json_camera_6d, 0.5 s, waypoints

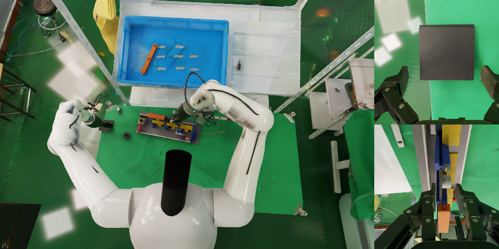R -67 -27 1199, -35 21 91, -20 93 -30, 27. L -510 18 1371, -2 21 98, 100 10 -1, 94. Camera 1347, 1 -30 -95
{"right": {"position": [-0.067, -0.027, 1.199], "rotation": [0.916, 0.283, 0.285, -0.197, 0.935, -0.295], "gripper": 0.027}, "left": {"position": [-0.510, 0.018, 1.371], "rotation": [0.096, -0.972, 0.213, 0.995, 0.097, -0.006], "gripper": 0.094}}

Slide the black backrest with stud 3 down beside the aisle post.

{"right": {"position": [-0.067, -0.027, 1.199], "rotation": [0.916, 0.283, 0.284, -0.198, 0.935, -0.295], "gripper": 0.027}, "left": {"position": [-0.508, 0.021, 1.390], "rotation": [0.099, -0.973, 0.209, 0.995, 0.099, -0.007], "gripper": 0.095}}
